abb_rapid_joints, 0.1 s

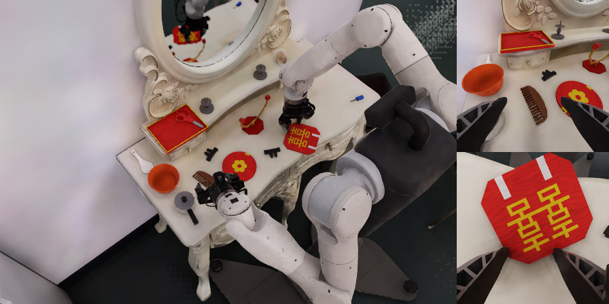R joints 25 -84 -70 -89 1 -35 21, 389 -118 152, -14 -2 -99, -8 100 0, 63. L joints 118 -80 -123 -134 5 50 -50, 352 294 250, 77 -24 -59, -28 -96 2, 82. Camera -124 614 1357, 41 -33 -85, -63 -77 0
T_ROB_R: MoveAbsJ [24.7,-84.4,-69.8,-88.6,1.3,-34.7,21.1], vmax, fine, tool0;
T_ROB_R: g_MoveTo 63.3;
T_ROB_L: MoveAbsJ [117.5,-79.8,-122.9,-134.1,4.5,50.2,-50.3], vmax, fine, tool0;
T_ROB_L: g_MoveTo 82.4;

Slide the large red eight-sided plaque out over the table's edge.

T_ROB_R: MoveAbsJ [25.4,-85.4,-68.6,-90.8,-2.7,-34.7,19.9], vmax, fine, tool0;
T_ROB_R: g_MoveTo 63.7;
